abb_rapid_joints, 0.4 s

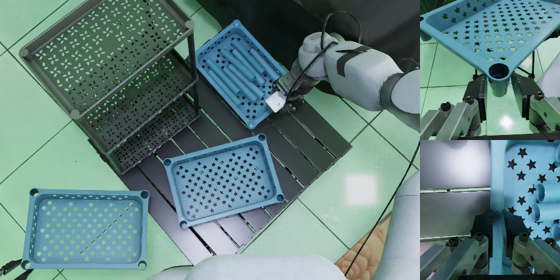R joints 21 70 -109 58 28 17 -40, 510 -133 33, -6 22 -97, 77 63 9, 12. L joints 142 -51 -77 -91 -36 -28 66, 94 458 191, 53 -55 -64, -71 -70 1, 24. Camera 103 47 1340, 24 0 -97, -1 -100 0
T_ROB_R: MoveAbsJ [20.8,70.3,-109.3,57.8,28.5,16.6,-40.1], vmax, fine, tool0;
T_ROB_R: g_MoveTo 12.3;
T_ROB_L: MoveAbsJ [141.9,-51.4,-76.9,-91.4,-36.1,-27.9,65.8], vmax, fine, tool0;
T_ROB_L: g_MoveTo 24.2;

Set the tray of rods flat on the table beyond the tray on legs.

T_ROB_R: MoveAbsJ [20.2,70.6,-109.2,57.2,28.4,16.7,-39.7], vmax, fine, tool0;
T_ROB_R: g_MoveTo 37.8;
T_ROB_L: g_MoveTo 0.0;
